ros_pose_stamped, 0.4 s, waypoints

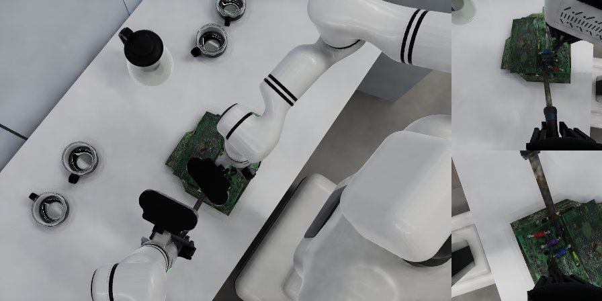R 263 -12 63, 0 -1 -100, 96 -28 0, 6. L 274 189 129, 3 -22 -97, -99 -16 1, 18. Camera 187 144 1024, 12 -17 -98, -82 -57 0
right_pose: {position: {x: 0.2632, y: -0.0124, z: 0.0630}, orientation: {x: 0.799, y: 0.601, z: -0.003, w: 0.005}}
right_gripper: {position: 0.0057}
left_pose: {position: {x: 0.2735, y: 0.1892, z: 0.1287}, orientation: {x: 0.756, y: -0.645, z: 0.084, w: 0.077}}
left_gripper: {position: 0.0184}

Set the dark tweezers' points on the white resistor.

right_pose: {position: {x: 0.2641, y: -0.0125, z: 0.0713}, orientation: {x: 0.799, y: 0.601, z: -0.003, w: 0.004}}
right_gripper: {position: 0.0000}
left_pose: {position: {x: 0.2836, y: 0.1906, z: 0.1373}, orientation: {x: 0.739, y: -0.652, z: 0.147, w: 0.088}}
left_gripper: {position: 0.0000}
